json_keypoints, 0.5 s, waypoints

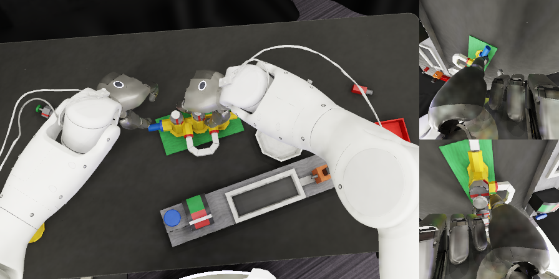R 524 1 72, -2 2 -100, -67 -74 0, 30, tips -49 -79 199, -47 -118 198, -28 -76 99, -8 -78 92, 10 -84 81. L 546 118 86, -2 -12 -99, 98 -21 1, 42, tips -47 74 201, -44 125 201, -19 77 101, 2 79 94, 19 86 84. Camera 241 7 956, 25 -2 -97, -10 -100 0
{"right": {"points": [526.3, -2.0, 191.5, 540.5, 19.0, 71.6, 507.2, -17.9, 71.5], "thumb": [-48.7, -79.3, 198.8], "index": [-47.2, -117.6, 197.8], "middle": [-27.8, -76.2, 99.2], "ring": [-7.8, -78.0, 92.4], "little": [10.2, -84.1, 81.3]}, "left": {"points": [547.9, 133.4, 205.4, 575.8, 111.9, 86.6, 515.4, 124.9, 86.1], "thumb": [-46.9, 74.2, 200.6], "index": [-44.5, 124.7, 200.9], "middle": [-18.6, 77.5, 101.1], "ring": [1.5, 79.4, 94.4], "little": [19.5, 85.8, 83.7]}}

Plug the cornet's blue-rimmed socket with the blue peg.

{"right": {"points": [526.7, -1.8, 188.8, 530.2, 9.4, 68.9, 517.9, -6.3, 68.8], "thumb": [-48.6, -79.2, 198.8], "index": [-47.2, -117.5, 197.7]}, "left": {"points": [548.3, 133.6, 205.6, 577.4, 112.2, 86.8, 514.7, 125.4, 86.3], "thumb": [-46.7, 74.7, 200.5], "index": [-44.3, 124.1, 200.7]}}
